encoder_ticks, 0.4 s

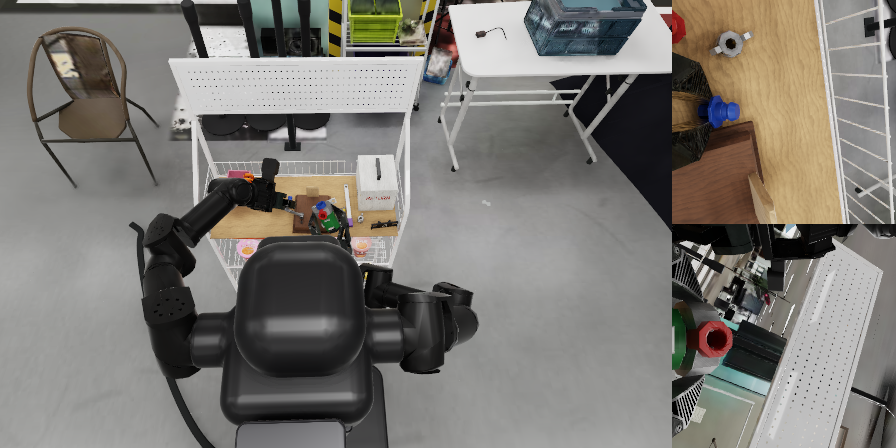R joints -22 -36 75 -89 1 -18 -59, 483 -45 183, 89 31 33, 15 -89 42, 60. L joints -56 26 -67 -66 94 48 27, 600 81 29, 42 -28 -86, -26 -95 18, 11. Camera -196 -49 1268, 50 -3 -87, -3 -100 2
1803,1640,2903,1033,2055,1840,1375,60,1406,2343,1285,1303,3120,2590,2359,11

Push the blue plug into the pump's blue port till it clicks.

1803,1640,2903,1033,2055,1840,1375,19,1410,2392,1311,1220,3173,2616,2420,0
